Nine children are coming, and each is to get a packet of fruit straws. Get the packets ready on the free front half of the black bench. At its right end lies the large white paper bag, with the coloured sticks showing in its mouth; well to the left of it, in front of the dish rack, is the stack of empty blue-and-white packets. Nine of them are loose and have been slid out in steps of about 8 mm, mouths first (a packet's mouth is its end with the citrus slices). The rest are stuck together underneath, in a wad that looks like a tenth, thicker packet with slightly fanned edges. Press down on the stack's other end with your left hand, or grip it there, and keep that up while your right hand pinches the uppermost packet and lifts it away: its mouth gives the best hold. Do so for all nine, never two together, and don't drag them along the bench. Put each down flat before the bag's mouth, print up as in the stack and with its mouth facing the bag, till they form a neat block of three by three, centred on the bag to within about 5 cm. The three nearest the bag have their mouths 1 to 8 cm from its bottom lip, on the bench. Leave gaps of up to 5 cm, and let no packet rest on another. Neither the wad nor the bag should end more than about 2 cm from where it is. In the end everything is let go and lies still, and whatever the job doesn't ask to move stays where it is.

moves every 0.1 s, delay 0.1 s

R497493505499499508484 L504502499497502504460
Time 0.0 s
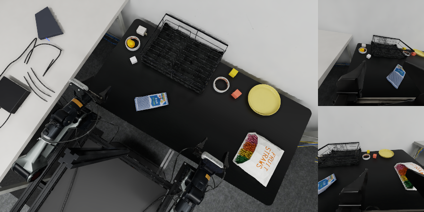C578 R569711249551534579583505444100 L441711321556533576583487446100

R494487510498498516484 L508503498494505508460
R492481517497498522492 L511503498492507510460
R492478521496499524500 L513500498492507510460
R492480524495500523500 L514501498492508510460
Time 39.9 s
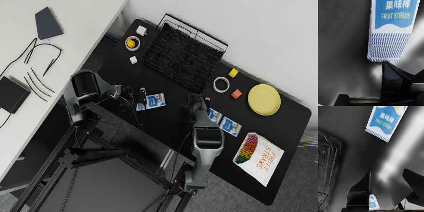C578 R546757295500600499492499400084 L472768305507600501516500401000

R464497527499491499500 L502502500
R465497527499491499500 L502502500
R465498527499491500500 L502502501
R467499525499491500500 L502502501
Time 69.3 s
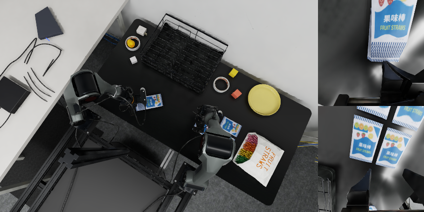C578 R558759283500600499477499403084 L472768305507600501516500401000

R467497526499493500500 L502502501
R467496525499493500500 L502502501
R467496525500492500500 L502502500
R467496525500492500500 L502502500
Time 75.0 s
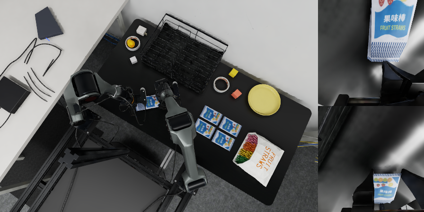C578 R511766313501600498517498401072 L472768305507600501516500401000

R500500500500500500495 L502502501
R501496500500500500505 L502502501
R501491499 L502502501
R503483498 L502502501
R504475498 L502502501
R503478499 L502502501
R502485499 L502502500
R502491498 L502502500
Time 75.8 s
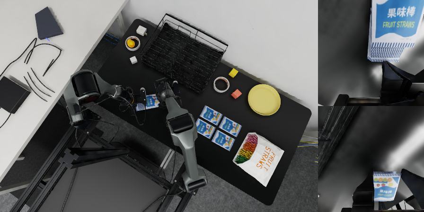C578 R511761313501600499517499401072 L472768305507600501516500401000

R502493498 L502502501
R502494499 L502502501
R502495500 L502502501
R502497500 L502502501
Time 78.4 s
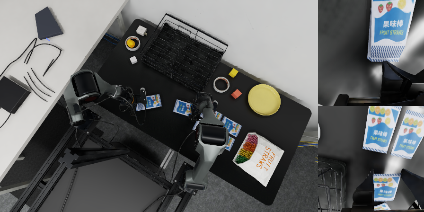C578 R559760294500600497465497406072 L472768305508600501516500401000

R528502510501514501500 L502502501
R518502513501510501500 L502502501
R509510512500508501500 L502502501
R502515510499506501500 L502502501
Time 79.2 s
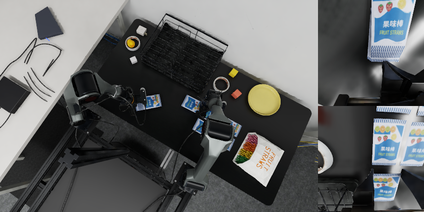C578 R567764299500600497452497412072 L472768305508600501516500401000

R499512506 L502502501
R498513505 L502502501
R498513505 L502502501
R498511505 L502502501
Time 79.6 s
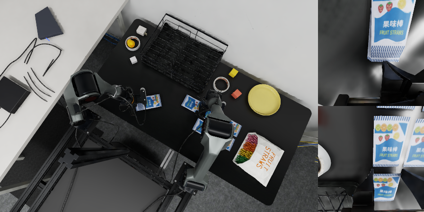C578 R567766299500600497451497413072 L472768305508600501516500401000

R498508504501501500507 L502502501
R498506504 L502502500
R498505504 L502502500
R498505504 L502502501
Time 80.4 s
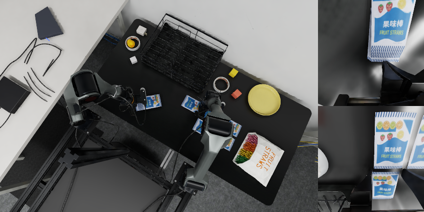C578 R568768300500600498450498414084 L472768305508600501516500401000

R500500501 L502502501
L502502500
L502502500
R499500498 L502502501
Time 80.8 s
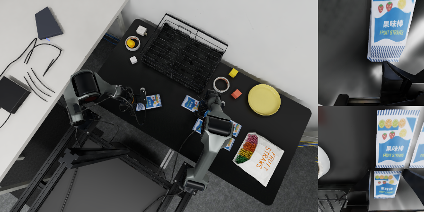C578 R567768301499600499449498414084 L472768305508600501516500401000

R499500498 L502502501
R499500498 L502502501
L502502501
L502502501
L502502501
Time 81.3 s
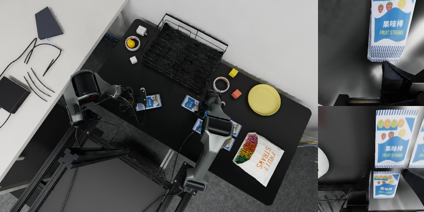C578 R567768300499600498449498414084 L472768305508600501516500401000

L502502501
L502502500
R500488499 L502502500
R499476497 L502502501
R495472488 L502502501
R490473480 L502502501
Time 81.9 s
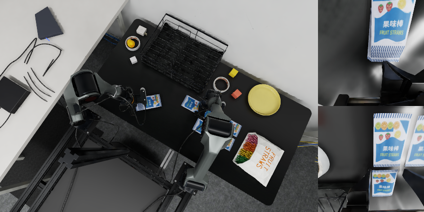C578 R567765299499600497449497414084 L472768305508600501516500401000

R478483481501498500500 L502502501
R468492488500496500500 L502502501
R463496501501492499500 L502502501
R462497509502488499500 L502502501
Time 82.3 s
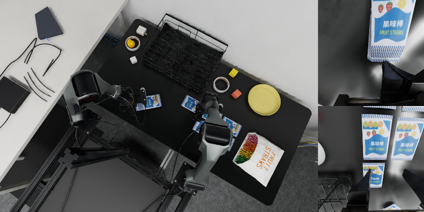C578 R558760295499600496454496411084 L472768305508600501516500401000

R462497514502486500500 L502502501
R463496517502485500500 L502502500
R464497519502484500500 L502502500
R464499516501483500500 L502502501
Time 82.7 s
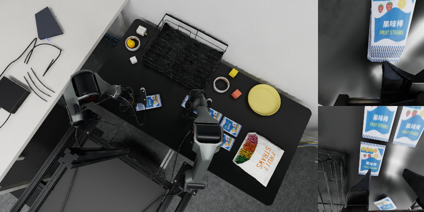C578 R545759300499600498468498405084 L472768305508600501516500401000

R464499515500483500500 L502502501
R463499515500483500500 L502502501
R463499515500483499500 L502502501
R463500515500483499500 L502502501
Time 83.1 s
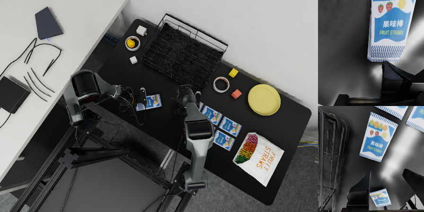C578 R532759305499600498487498401084 L472768305508600501516500401000

R464501515500483499500 L502502501
R467501514500484499500 L502502500
R478501510500488499500 L502502500
R482502508500489499500 L502502501
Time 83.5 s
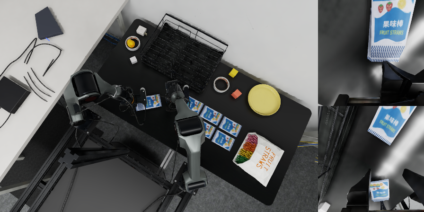C578 R520759310500600498503498400084 L472768305508600501516500401000

R484503506500490499500 L502502501
R486503506500491499500 L502502501
R488503506500492499500 L502502501
R491502504500493499500 L502502501
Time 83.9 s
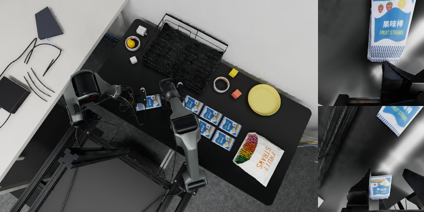C578 R516760311500600497510497401084 L472768305508600501516500401000

R493502504500496499500 L502502501
R494502503 L502502500
R494502503 L502502500
R494503503 L502502501
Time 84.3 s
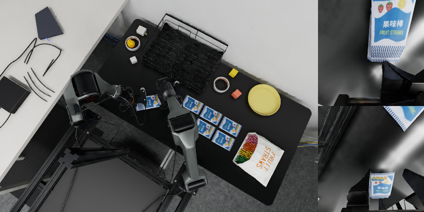C578 R512762312500600497515497401084 L472768305508600501516500401000

R494503503 L502502501
R496502503501499499500 L502502501
R499500502 L502502501
R501499502 L502502501
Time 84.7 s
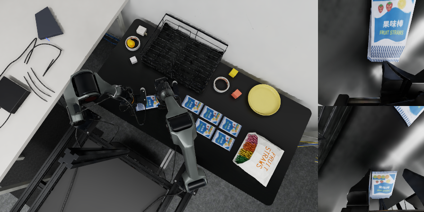C578 R510763312500600497516497401084 L472768305508600501516500401000

R501499502 L502502501
R501499502 L502502500
R502499502 L502502500
R501499502 L502502501
L502502501
L502502501
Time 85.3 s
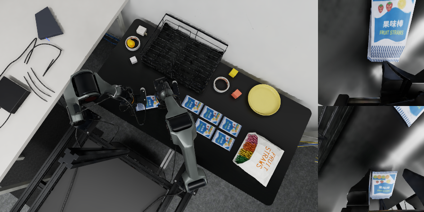C578 R510762313501600497516497401084 L472768305508600501516500401000

L502502501
L502502501
R499503500 L502502501
R498506500501499501500 L502502501
R498509500 L502502500
R498509500502499501500 L502502500
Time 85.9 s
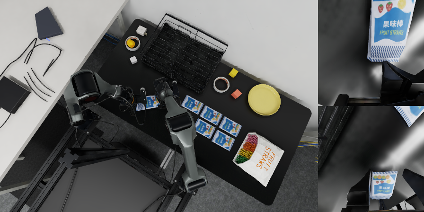C578 R510763313501600497516497401084 L472768305508600501516500401000

R498511499 L502502501
R498512498 L502502501
R499509498 L502502501
R500506497 L502502501
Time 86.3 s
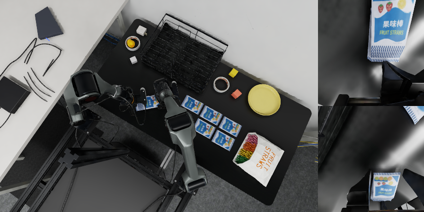C578 R510765313500600499517499401084 L472768305508600501516500401000

R501504497 L502502501
R501504498 L502502501
R501504498 L502502501
R500503498 L502502500
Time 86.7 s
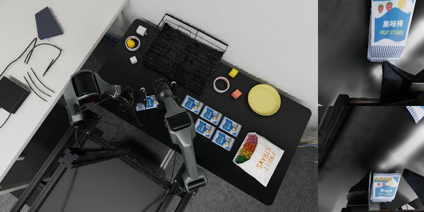C578 R510766313500600499517499401084 L472768305508600501516500401000

R500503498 L502502500
R500502499 L502502501
L502502501
L502502501
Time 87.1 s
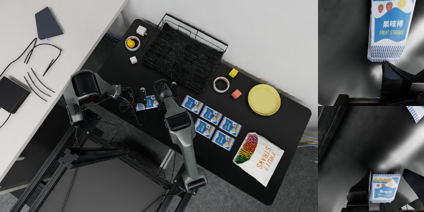C578 R510766313500600499517499401084 L472768305508600501516500401000

L502502501
R500500500500500500482 L502502501
R500500500500500500482 L502502501
R500500500500500500491 L502502501
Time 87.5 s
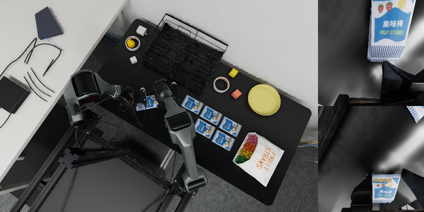C578 R510766312500600499517499401072 L472768305508600501516500401000

R500500500500500500495 L502502500
R500500500500500500495 L502502500
R500500500500500500495 L502502501
R501496500500500500505 L502502501
R501492499 L502502501
R503483498 L502502501
R504475498 L502502501
R503478498 L502502500
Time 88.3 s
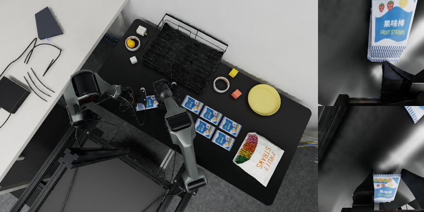C578 R510764312500600499517499401072 L472768305508600501516500401000

R502485499 L502502500
R502492498 L502502501
R502494498 L502502501
R502494499 L502502501
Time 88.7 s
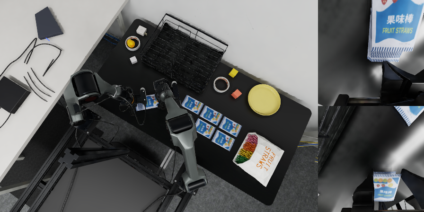C578 R510762312500600500517500401072 L472768305508600501516500401000

R502494499 L502502501
R502495500 L502502501
R501496500 L502502501
R501498500 L502502501
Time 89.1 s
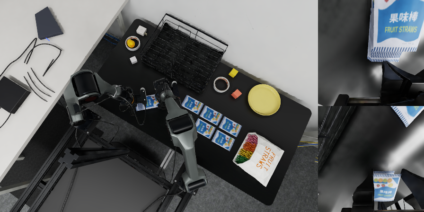C578 R510761312500600499517499402072 L472768305508600501516500401000

L502502500
L502502500
L502502501
R510500491500503500500 L501502501
R520500481500505500500 L502502501
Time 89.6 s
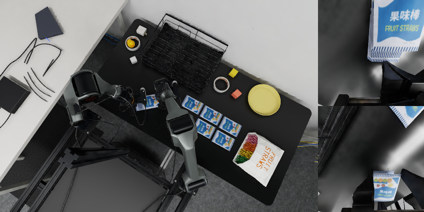C578 R511760311500600498517498401072 L472768305508600501516500401000

R527501476501507500500 L502502501
R529501476502508501500 L502502500
R529501477502508501500 L502502501
R530500477502508501500 L502502501
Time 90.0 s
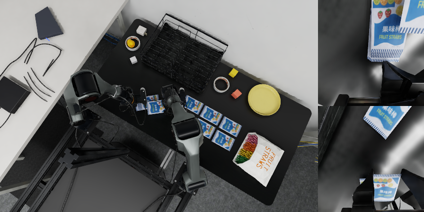C578 R521760301501600497510497401072 L472768305508600501516500401000

R529500476503508501500 L502502501
R529500476503508501500 L502502501
R529501476502508500500 L502502500
R529501476502508500500 L502502500
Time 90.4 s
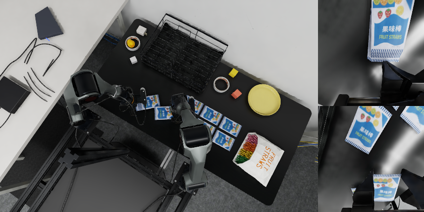C578 R532759291500600497500497400072 L472768305508600501516500401000

R530501476502508500500 L502502501
R530501476502507500500 L502502501
R531501476502506500500 L502502501
R531501475502506500500 L501502501
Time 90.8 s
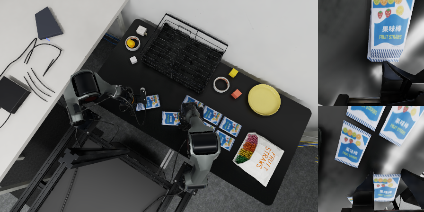C578 R542759281500600497491497400072 L472768305508600501516500401000

R531501475502506500500 L502502501
R531501475502506500500 L502502501
R531501475502506500500 L502502500
R531501475502506500500 L502502500
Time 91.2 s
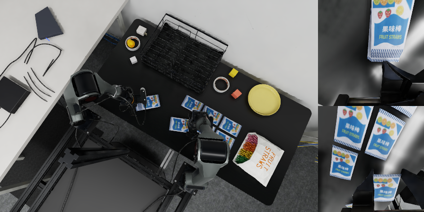C578 R553759271499600497483497402072 L472768305508600501516500401000

R531502475502506500500 L502502501
R531502475502506499500 L501502501
R531501475502507499500 L502502501
R531501475502507499500 L502502501
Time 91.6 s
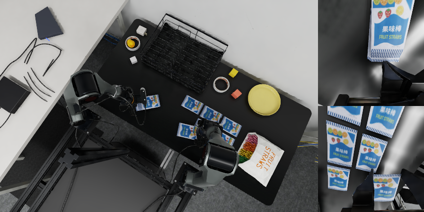C578 R562759262498600497475496403072 L472768305508600501516500401000

R532501474502506499500 L502502500
R533502474501505499500 L502502500
R533502473501505499500 L502502501
R533501473501505499500 L502502501
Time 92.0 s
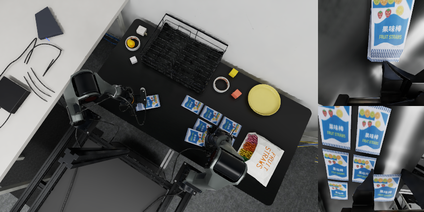C578 R573759252497600497465497406072 L472768305508600501516500401000

R533501473501505499500 L502502501
R532501473501505499500 L502502501
R533501473501505499500 L502502501
R533502473501505499500 L502502501
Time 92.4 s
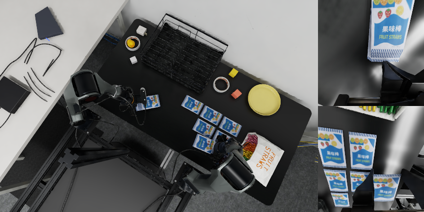C578 R583759242497600498457497410072 L472768305508600501516500401000

R534503474501505498500 L502502500
R533505477501504498500 L502502500
R526506484500503499500 L502502501
R521510488 L502502501
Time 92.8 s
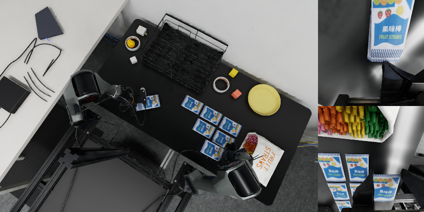C578 R592759234497600499451498413072 L472768305508600501516500401000

R517513491500501499500 L501502501
R515515492 L502502501
R515513494500501498500 L502502500
R514511497 L502502500
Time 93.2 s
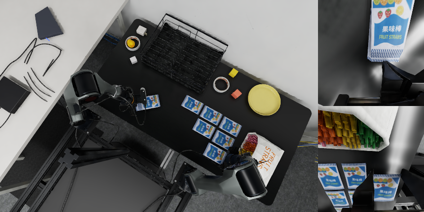C578 R594762230496600499449497414072 L472768305508600501516500401000

R512511499 L502502501
R509511501 L502502501
R508511501 L502502501
R508511501 L502502501
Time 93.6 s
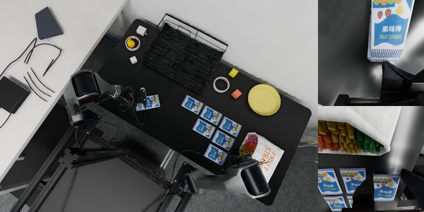C578 R596765229496600498449496414072 L472768305508600501516500401000

R508511501 L502502501
R507508502501500498507 L502502501
R507505502 L502502500
R507504502 L502502500
